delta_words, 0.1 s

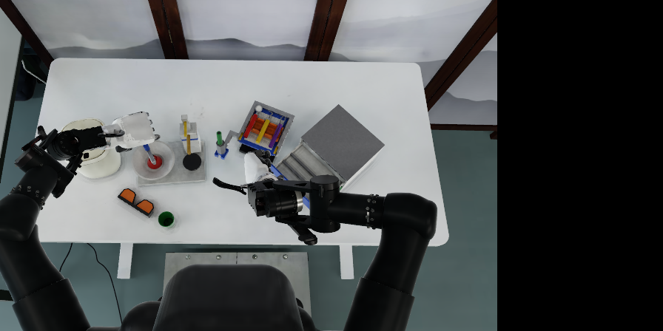R 82 996 358, 52 85 6, -78 45 43, 20, tips -55 127 175, -62 173 194, -61 125 142, -81 131 131, -100 135 121. L -277 1020 457, 1 100 0, 92 0 40, 64, tips 43 97 194, 49 185 206, 49 121 147, 71 121 140, 92 120 134. Camera 1165, 1 93 36, 100 -1 0

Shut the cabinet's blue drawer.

R right 1 down 2 near 1 tipaway 0 open 6t500500500i500499500m500500500 L right 0 tipaway 0 open 3t500501500i500499500
